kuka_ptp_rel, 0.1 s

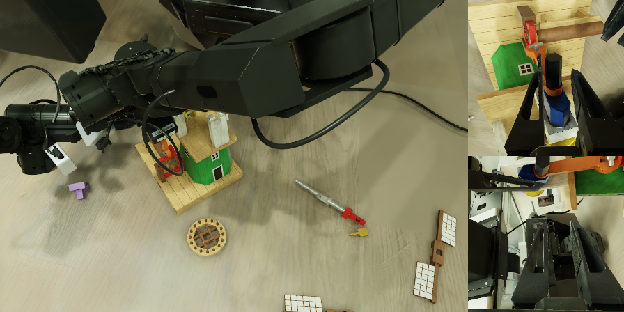R joints 6 112 -67 29 70 -50, 163 -138 167, -32 94 -9, -8 -12 -99, 20. L joints -67 122 -91 12 46 3, 181 -69 182, -20 -17 -96, -64 -73 26, 23. Camera 516 163 642, -56 -14 -82, -25 97 0

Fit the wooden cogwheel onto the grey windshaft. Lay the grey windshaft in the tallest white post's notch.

R: GRIP(19.6)
L: PTP_REL {A1 -0.09, A2 -0.14, A3 0.26, A4 -0.11, A5 0.06, A6 -0.09}
L: GRIP(23.7)
